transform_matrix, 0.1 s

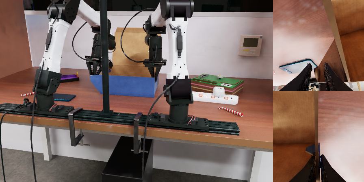R 297 -126 84, 0 -1 -100, 2 -100 1, 5. L 286 166 86, -27 12 -96, -40 -92 0, 19. Camera -749 -257 367, 93 19 -31, 20 -98 1
right matrix: 1.000 0.023 -0.003 0.297 0.022 -1.000 -0.008 -0.126 -0.003 0.008 -1.000 0.084; gripper: 0.005
left matrix: 0.875 -0.401 -0.272 0.286 -0.383 -0.916 0.117 0.166 -0.296 0.002 -0.955 0.086; gripper: 0.019

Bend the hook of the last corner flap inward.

right gripper: 0.001
left matrix: 0.876 -0.412 -0.251 0.293 -0.393 -0.911 0.123 0.168 -0.279 -0.009 -0.960 0.097; gripper: 0.020
